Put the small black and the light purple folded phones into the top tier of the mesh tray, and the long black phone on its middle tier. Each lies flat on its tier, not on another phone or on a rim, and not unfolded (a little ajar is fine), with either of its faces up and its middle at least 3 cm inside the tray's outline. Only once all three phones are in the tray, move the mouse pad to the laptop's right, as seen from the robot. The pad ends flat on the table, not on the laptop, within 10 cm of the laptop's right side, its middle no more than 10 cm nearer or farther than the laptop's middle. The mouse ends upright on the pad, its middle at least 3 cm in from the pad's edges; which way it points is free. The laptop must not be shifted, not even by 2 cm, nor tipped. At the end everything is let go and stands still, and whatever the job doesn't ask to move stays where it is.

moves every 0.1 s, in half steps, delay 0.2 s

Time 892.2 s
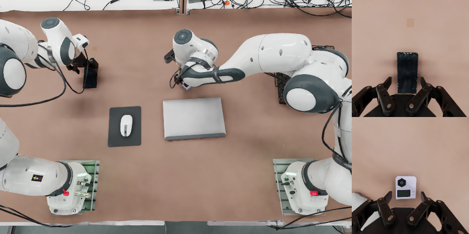C571 R514745394509599507576489564088e594626326 L378746402500600499600500507088e383599318

R487538507 L505542513
R485536507 L505544515
R486536509 L508544517
R484534509 L508544517
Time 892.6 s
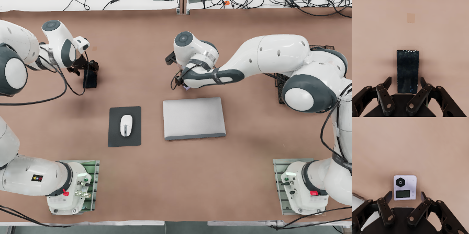C571 R514749394509599506576489564088e594627327 L378749401500600498600500507088e383600319

R484532509 L508540519
R484526511 L508534519
R482522512 L508528519
R482518512 L508524521
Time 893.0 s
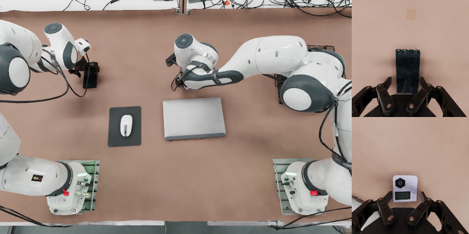C571 R515752393509599506576489565088e594628327 L378751401500600498600500507088e383601320

R482516512 L506522521
R482514512 L506522521
R482514512 L506520519
R484514511 L503516516
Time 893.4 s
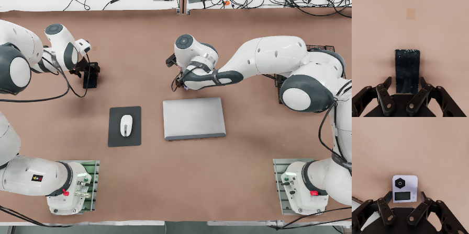C571 R515752394509599506576489565088e593629327 L379752402500600499600500507088e383602321

R486512509 L500510510
R489508506 L497502507
R495502505 L498498502
L500494498
